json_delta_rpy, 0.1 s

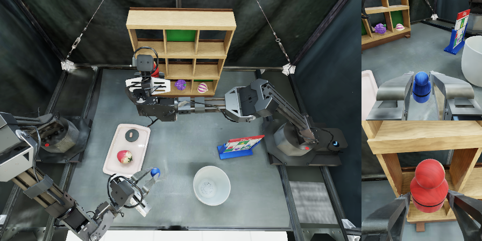R 214 99 192, 93 1 -37, 1 -100 -1, 49. L -147 77 111, 72 -64 -25, -67 -75 0, 21. Camera -259 -7 723, 46 -1 -89, 1 -100 2

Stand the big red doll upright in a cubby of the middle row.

{"right": {"position": {"x": 4.2, "y": 0.3, "z": -0.5}, "grip": 0.12}, "left": {"grip": 0.00}}
